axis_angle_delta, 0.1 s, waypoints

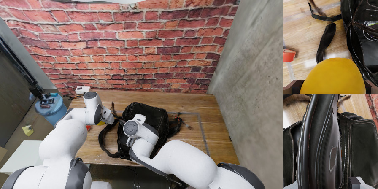R 363 28 286, 39 -7 -92, 84 -38 39, 46. L 428 280 275, -1 -1 -100, -30 -95 1, 65. Camera -47 -3 1146, 64 1 -77, 3 -100 1

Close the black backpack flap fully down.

right position: -2.0 0.9 -1.0; rotation: -0.07 -0.99 -0.09 12.2; gripper: 4.5
left position: 0.0 -0.8 0.0; rotation: 0.00 0.98 0.22 2.4; gripper: 6.1
